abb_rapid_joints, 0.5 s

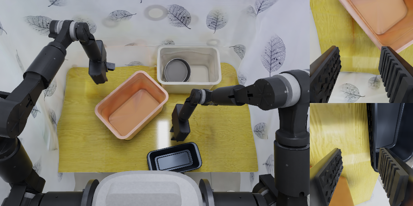R joints 34 98 105 102 16 38 89, 292 -103 142, -32 24 -92, -95 -8 31, 36. L joints -69 100 84 -89 -8 -68 -99, 505 192 337, 0 0 -100, -100 -4 0, 36. Camera 73 -32 1182, 34 1 -94, 0 -100 -2
T_ROB_R: MoveAbsJ [33.5,97.5,104.9,101.6,16.4,37.9,89.1], vmax, fine, tool0;
T_ROB_R: g_MoveTo 36.2;
T_ROB_L: MoveAbsJ [-68.8,99.8,83.8,-89.5,-7.6,-68.5,-98.9], vmax, fine, tool0;
T_ROB_L: g_MoveTo 35.9;

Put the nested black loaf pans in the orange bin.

T_ROB_R: MoveAbsJ [31.0,100.4,107.4,102.8,12.8,36.3,87.7], vmax, fine, tool0;
T_ROB_R: g_MoveTo 35.6;
T_ROB_L: g_MoveTo 36.0;
